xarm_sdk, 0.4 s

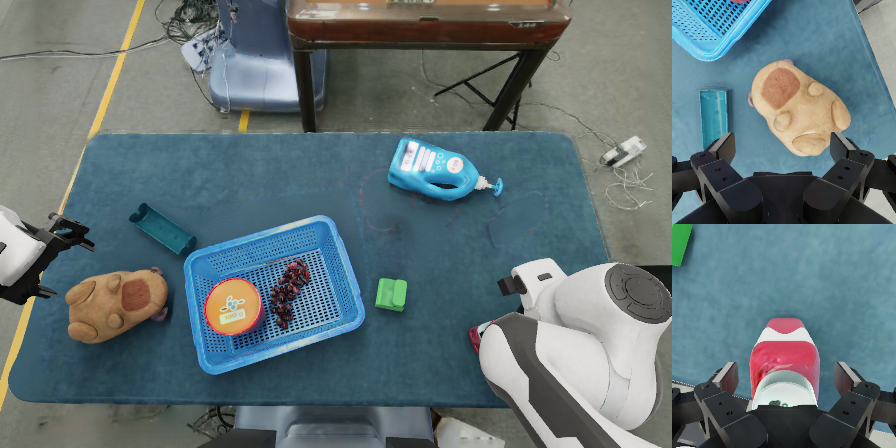R 343 -348 140, -2 0 -100, 31 -95 -1, 85. L 398 450 260, 0 0 -100, -89 45 0, 85. Camera 253 -31 859, 38 3 -92, 5 -100 -2
right.set_servo_cartesian([343.0, -347.6, 139.6, -179.6, 1.1, 18.2])
right.set_gripper_position(850)
left.set_servo_cartesian([398.1, 449.8, 260.4, -180.0, -0.1, -116.7])
left.set_gripper_position(849)

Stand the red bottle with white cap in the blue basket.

right.set_servo_cartesian([340.6, -348.1, 137.7, -180.0, 0.0, 18.6])
right.set_gripper_position(404)
left.set_servo_cartesian([398.0, 449.9, 260.4, -180.0, -0.1, -116.6])
left.set_gripper_position(850)
